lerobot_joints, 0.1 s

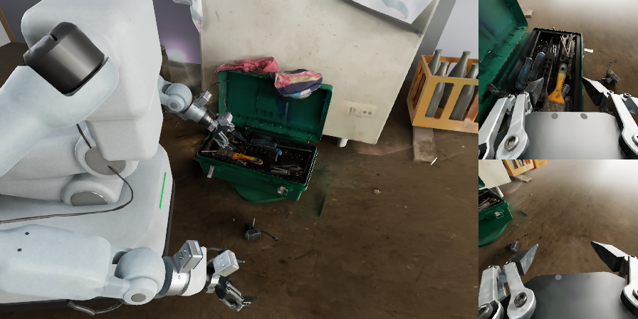R joints -120 54 43 113 29 -4 -10, 293 -335 223, 78 20 -60, 25 -97 1, 101. L joints 109 -68 -30 -121 -9 20 5, 313 207 219, 75 -21 -63, -31 -95 -5, 74. Camera 232 -705 953, 6 75 -66, 100 -8 0
{"right_j1.pos": -119.7, "right_j2.pos": 54.2, "right_j3.pos": 43.0, "right_j4.pos": 112.8, "right_j5.pos": 29.2, "right_j6.pos": -3.7, "right_j7.pos": -9.6, "right_grip.pos": 100, "left_j1.pos": 109.5, "left_j2.pos": -67.7, "left_j3.pos": -30.0, "left_j4.pos": -120.9, "left_j5.pos": -9.3, "left_j6.pos": 20.2, "left_j7.pos": 5.0, "left_grip.pos": 73}

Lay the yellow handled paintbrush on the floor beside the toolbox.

{"right_j1.pos": -119.7, "right_j2.pos": 54.2, "right_j3.pos": 43.0, "right_j4.pos": 112.8, "right_j5.pos": 29.2, "right_j6.pos": -3.7, "right_j7.pos": -9.6, "right_grip.pos": 100, "left_j1.pos": 103.9, "left_j2.pos": -63.2, "left_j3.pos": -28.4, "left_j4.pos": -117.6, "left_j5.pos": -8.4, "left_j6.pos": 23.8, "left_j7.pos": 8.9, "left_grip.pos": 51}
